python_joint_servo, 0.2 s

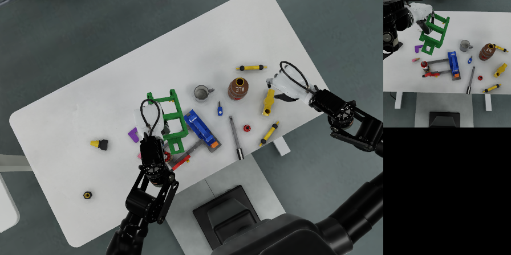R joints 46 -70 56 105 -81 36 -16, 424 -293 280, 4 58 -81, 99 11 12, 28, tips -67 133 179, -67 176 195, -65 125 143, -84 131 131, -103 137 120. L joints -110 26 1 -72 39 -24 44, 511 53 330, -3 -47 -88, 99 -11 2, 15, tips 39 116 195, 42 166 209, 45 124 155, 66 127 146, 87 134 139. Camera 343 54 1395, 9 -5 -99, -48 -88 0
right.servo_j([0.798, -1.228, 0.977, 1.840, -1.421, 0.631, -0.272])
right.gripper.move(0.028)
right.move_thumb(-0.067, 0.133, 0.179)
right.move_index(-0.067, 0.176, 0.195)
right.move_middle(-0.065, 0.125, 0.143)
right.move_ring(-0.084, 0.131, 0.131)
right.move_little(-0.103, 0.137, 0.120)
left.servo_j([-1.927, 0.457, 0.011, -1.251, 0.680, -0.421, 0.774])
left.gripper.move(0.015)
left.move_thumb(0.039, 0.116, 0.195)
left.move_index(0.042, 0.166, 0.209)
left.move_middle(0.045, 0.124, 0.155)
left.move_ring(0.066, 0.127, 0.146)
left.move_little(0.087, 0.134, 0.139)

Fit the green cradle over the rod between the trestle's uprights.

right.servo_j([1.015, -1.001, 0.962, 1.818, -1.034, 0.627, -0.729])
right.gripper.move(0.034)
left.servo_j([-2.053, 0.277, 0.062, -1.026, 0.590, -0.563, 0.727])
left.gripper.move(0.000)
